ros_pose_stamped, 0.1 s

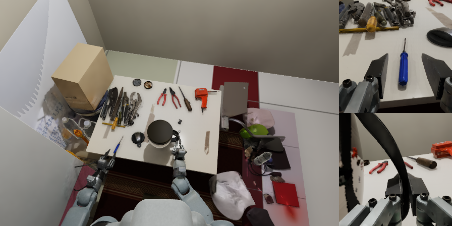R 527 -66 92, 100 5 1, 5 -99 -12, 9. L 429 343 54, 94 -25 -24, -26 -97 0, 41. Camera 65 -12 1269, 47 0 -88, 3 -100 1
right_pose: {position: {x: 0.5271, y: -0.0660, z: 0.0925}, orientation: {x: -0.703, y: 0.027, z: -0.708, w: 0.061}}
right_gripper: {position: 0.0085}
left_pose: {position: {x: 0.4289, y: 0.3425, z: 0.0539}, orientation: {x: 0.781, y: -0.101, z: 0.611, w: 0.080}}
left_gripper: {position: 0.0408}

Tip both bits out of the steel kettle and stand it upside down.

right_pose: {position: {x: 0.5178, y: -0.0543, z: 0.0817}, orientation: {x: -0.702, y: 0.020, z: -0.709, w: 0.055}}
right_gripper: {position: 0.0000}
left_pose: {position: {x: 0.4290, y: 0.3426, z: 0.0542}, orientation: {x: 0.781, y: -0.102, z: 0.611, w: 0.080}}
left_gripper: {position: 0.0403}
